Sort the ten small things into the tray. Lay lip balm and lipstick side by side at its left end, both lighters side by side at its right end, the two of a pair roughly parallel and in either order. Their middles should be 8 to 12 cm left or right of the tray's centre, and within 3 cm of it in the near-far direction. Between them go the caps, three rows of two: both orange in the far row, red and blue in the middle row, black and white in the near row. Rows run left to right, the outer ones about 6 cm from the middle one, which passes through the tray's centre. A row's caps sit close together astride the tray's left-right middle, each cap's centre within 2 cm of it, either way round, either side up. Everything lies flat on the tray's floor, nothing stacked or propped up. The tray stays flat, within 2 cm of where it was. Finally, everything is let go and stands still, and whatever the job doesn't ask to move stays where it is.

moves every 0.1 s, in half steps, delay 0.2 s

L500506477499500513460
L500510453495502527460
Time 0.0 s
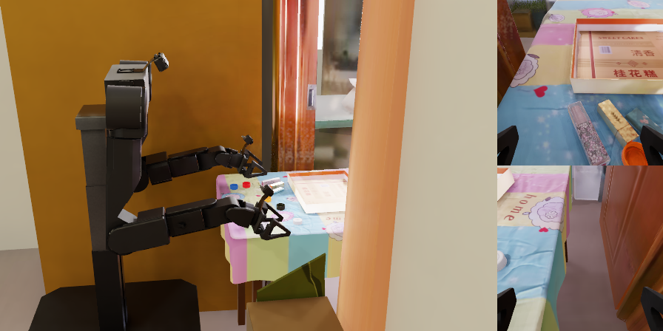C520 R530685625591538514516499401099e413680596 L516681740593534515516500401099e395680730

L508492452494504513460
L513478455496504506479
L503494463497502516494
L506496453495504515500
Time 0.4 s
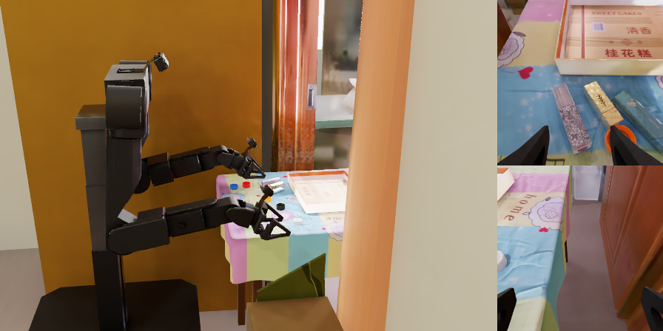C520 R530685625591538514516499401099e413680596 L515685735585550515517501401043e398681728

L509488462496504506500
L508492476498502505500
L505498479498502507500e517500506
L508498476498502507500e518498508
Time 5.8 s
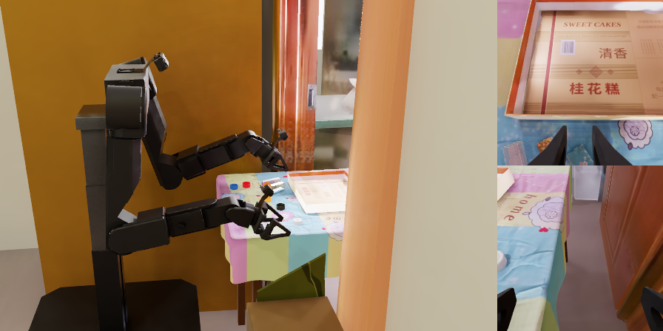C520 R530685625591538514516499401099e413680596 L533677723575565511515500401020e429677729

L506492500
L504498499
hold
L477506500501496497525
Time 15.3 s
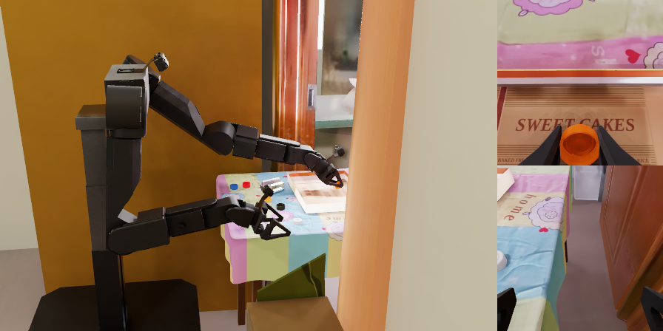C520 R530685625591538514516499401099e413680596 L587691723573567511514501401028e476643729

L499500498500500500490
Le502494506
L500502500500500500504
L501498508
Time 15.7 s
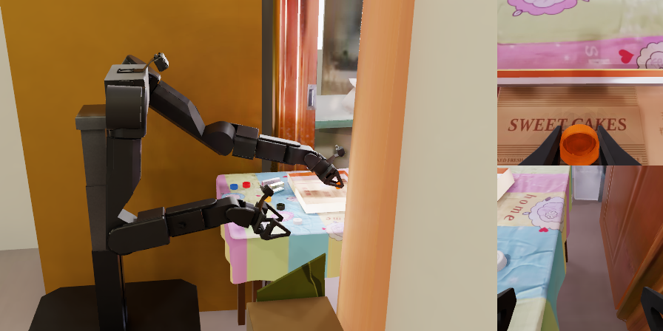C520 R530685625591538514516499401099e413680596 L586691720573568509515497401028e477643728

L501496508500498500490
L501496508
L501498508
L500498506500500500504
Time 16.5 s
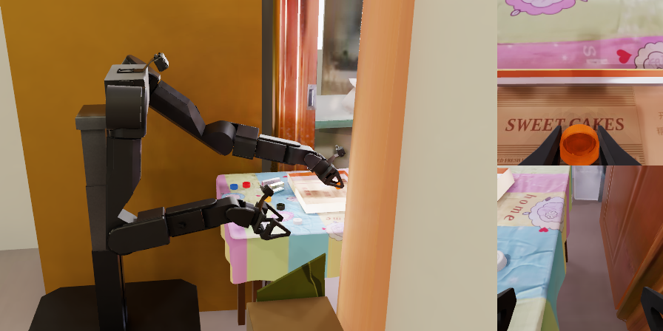C520 R530685625591538514516499401099e413680596 L587691721573567510514500401028e477642729

hold
L499490498500500500490
L499482498
L502486499501500497504
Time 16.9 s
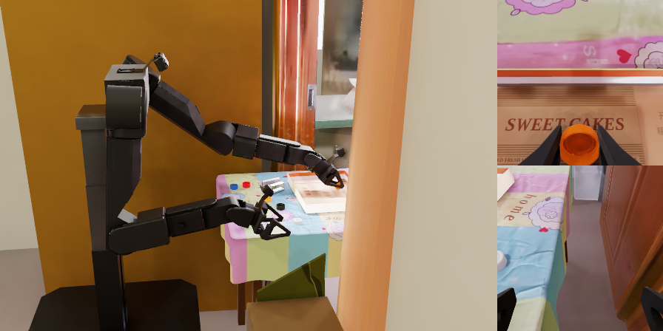C520 R530685625591538514516499401099e413680596 L586691721573568510514500401028e477642729

L501502502
L496518501501500502490
L494524502
L492526501500500504504
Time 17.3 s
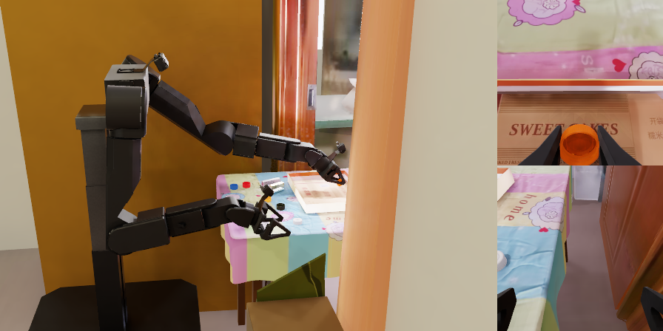C520 R530685625591538514516499401099e413680596 L588687721574566510514499401028e477642729

L496518500
L497510497499500503490
L497508499
L499506498500500500504
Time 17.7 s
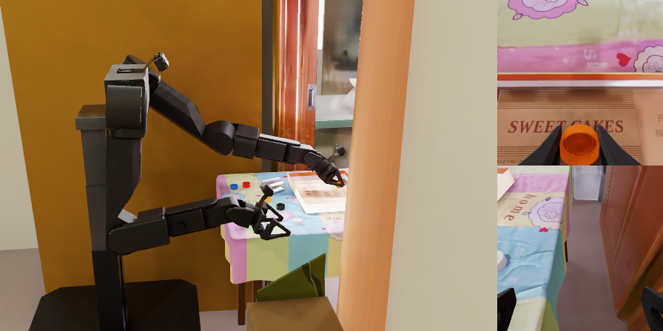C520 R530685625591538514516499401099e413680596 L587690722573567511514500401028e477642729

L499506496
L497506497499500503490
L497504499
L499502498500500500504
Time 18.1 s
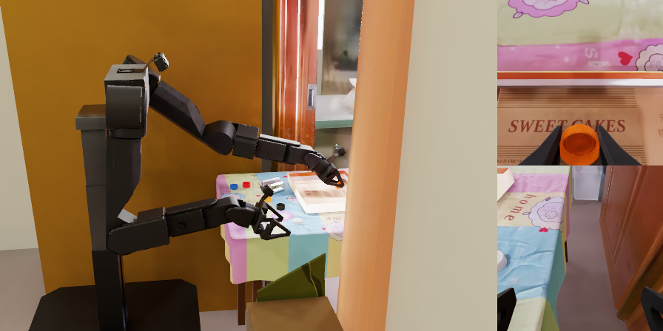C520 R530685625591538514516499401099e413680596 L587690722573567511514500401028e477642729

hold
L500502500500500500490
hold
L500500500500500500504
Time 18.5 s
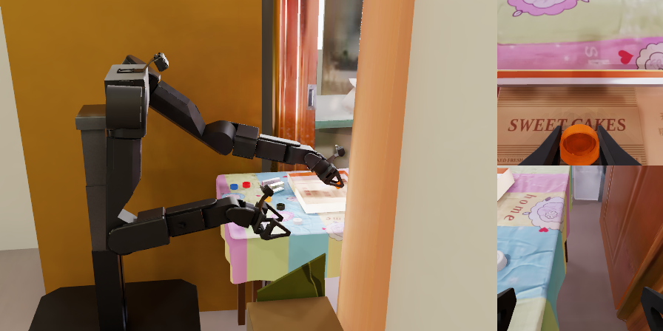C520 R530685625591538514516499401099e413680596 L587691722573567511515500401028e477642729

hold
L502498499500500500490
L502486499
L499476498500500500504
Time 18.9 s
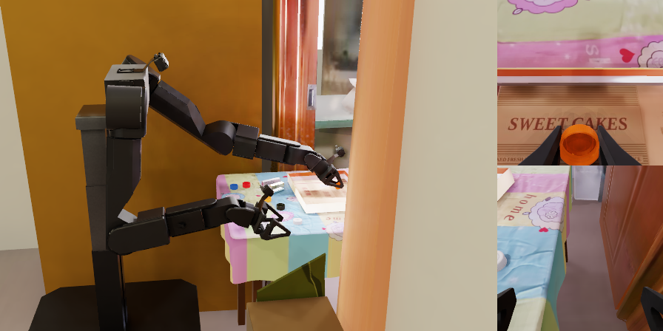C520 R530685625591538514516499401099e413680596 L587691722573568511515500401028e477642729

L504480499
L506488498500502494490
L499510503
L495518504502500499504
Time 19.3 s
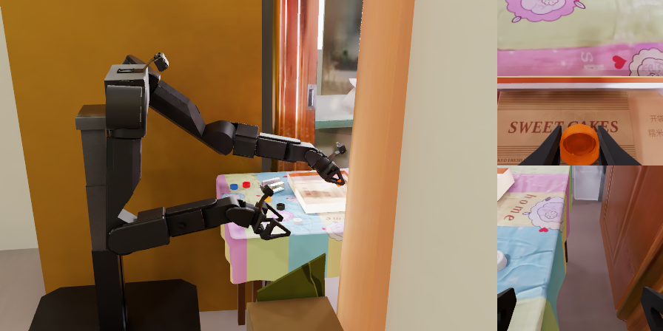C520 R530685625591538514516499401099e413680596 L587687721573567510514499401028e477642729

L493524505
L494518502501498504490
L494514502
L496508501501500502504
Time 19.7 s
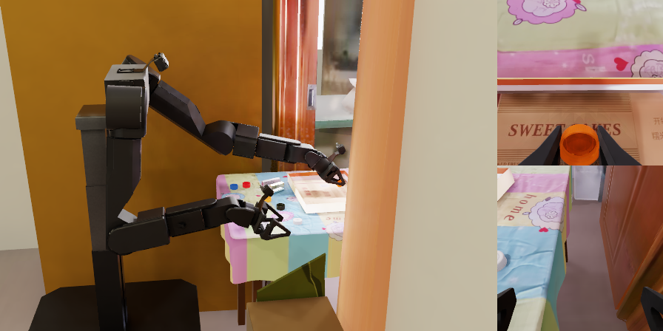C520 R530685625591538514516499401099e413680596 L587690721574567511514500401028e477642729

hold
L499502498500500500490
L497488499
L497476499500500500504
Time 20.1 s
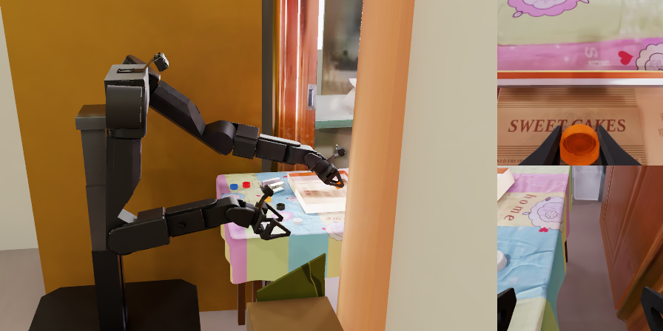C520 R530685625591538514516499401099e413680596 L587690722573567511514500401028e477642729

L504474499
L504490500500502496490
L498510505
L498516507500500500504
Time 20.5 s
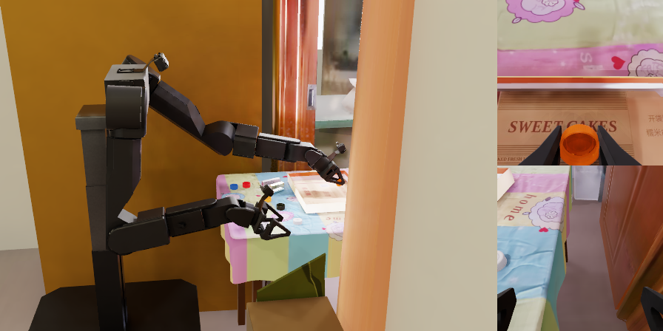C520 R530685625591538514516499401099e413680596 L587687720573567510514499401028e477642729

L496524506
L494524507501498504490
L497512503
L499502503500500500504
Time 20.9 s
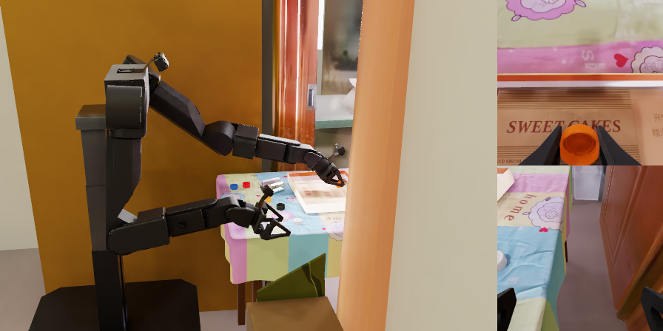C520 R530685625591538514516499401099e413680596 L587690721573567510514500401028e477642729

hold
L503498501500500500490
hold
L503496501500500500504
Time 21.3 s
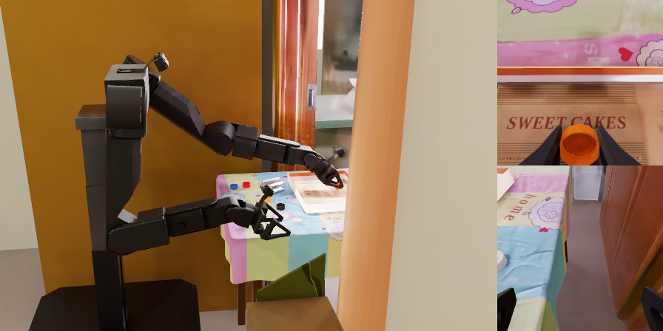C520 R530685625591538514516499401099e413680596 L586691722573568511514500401028e477642729

hold
L500500500500500500490
hold
L500500500500500500535
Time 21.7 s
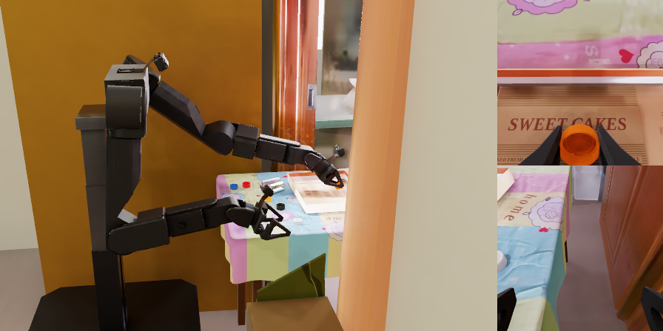C520 R530685625591538514516499401099e413680596 L587691722573568511514500401028e477642729

L500500500500500500535
L500500500500500500525
L500500500500500500505
hold
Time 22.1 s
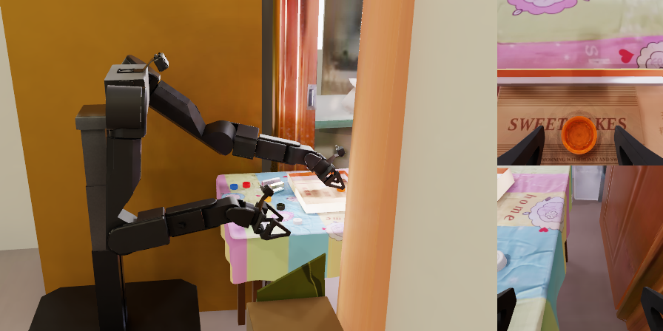C520 R530685625591538514516499401099e413680596 L587691722573568511514500401061e477642729

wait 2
L509490501501500491500
L516480503503500484500
L476470498500492494500
L435458492499486503500
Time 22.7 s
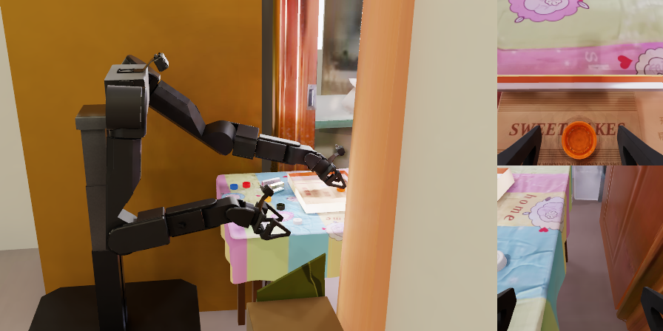C520 R530685625591538514516499401099e413680596 L588689722577563511514500401061e475645729

L426454479498490494500
L427462487500490494500
L440466493500490496500
L437472492499490496500
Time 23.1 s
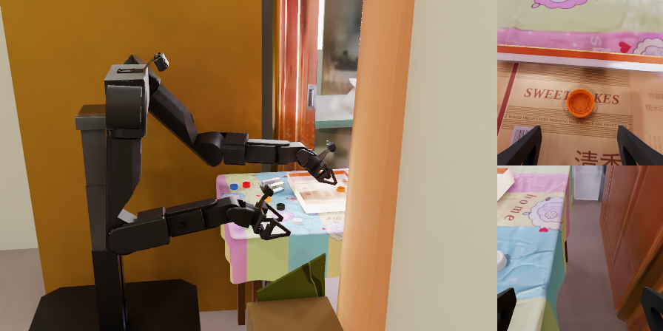C520 R530685625591538514516499401099e413680596 L575685720572567518525499403061e466655729

L431482492500490500500
L431490492500492500500e456532514
L431492494500490500500e457528516
L428492495500490500500
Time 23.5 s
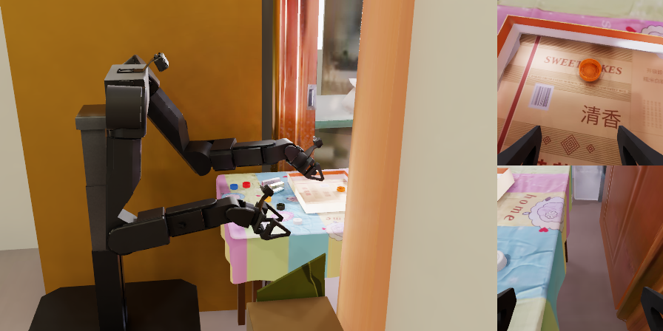C520 R530685625591538514516499401099e413680596 L562682718569568523533499406061e457662728

L430494490500492500500
L427500489501492502500
L426500491501490502500
L431500492498490501500
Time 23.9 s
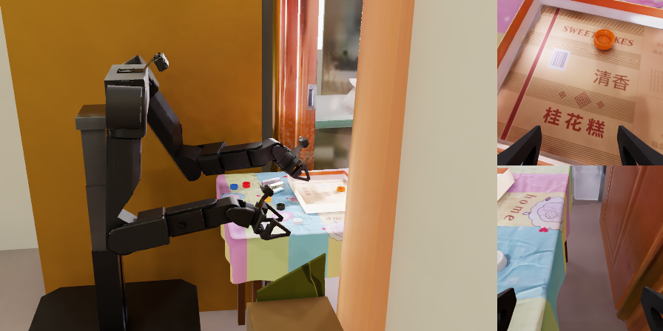C520 R530685625591538514516499401099e413680596 L549681717565570529541499409061e450668729

L428504491498490501500
L429506493499490503500
L436508488498492501500e460518502
L457506493
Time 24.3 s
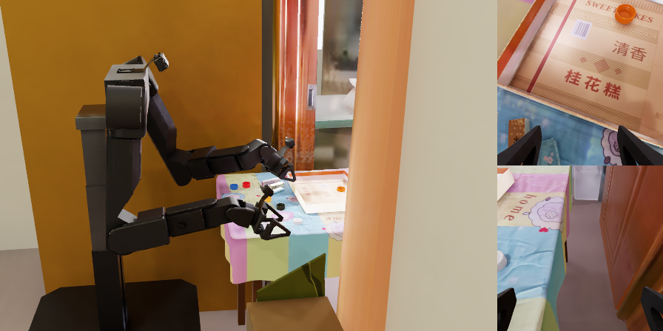C520 R530685625591538514516499401099e413680596 L535682716560572534549500413061e443672728

L467508497501498502500
L467514504501494502500
L468516501501494502500
L471518498
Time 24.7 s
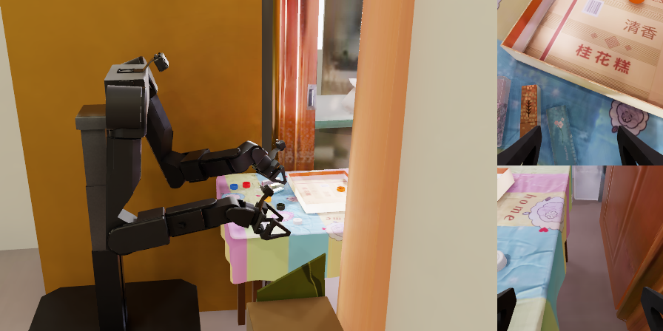C520 R530685625591538514516499401099e413680596 L529684715558573535553499415061e438674728

L479510495498498501500
L481508494
L482508496500498500500
L480508497
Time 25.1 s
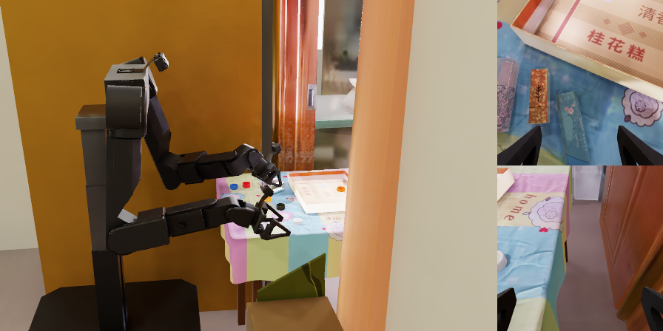C520 R530685625591538514516499401099e413680596 L525687716556574537555500416061e435675727

L481510494500498500500
L485504495
L491502493
L493498494
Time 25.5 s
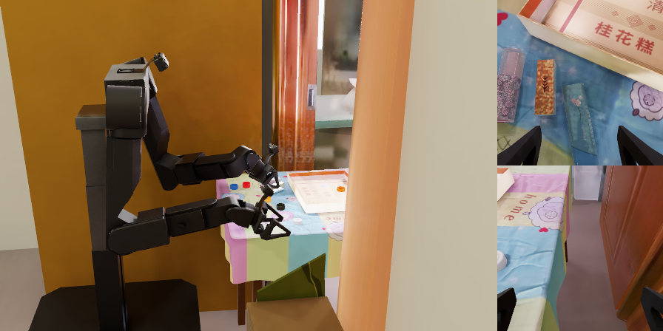C520 R530685625591538514516499401099e413680596 L523689716555574538556501417061e433676727

L493498492
L493498494
L495500493
L495502493
L496500495
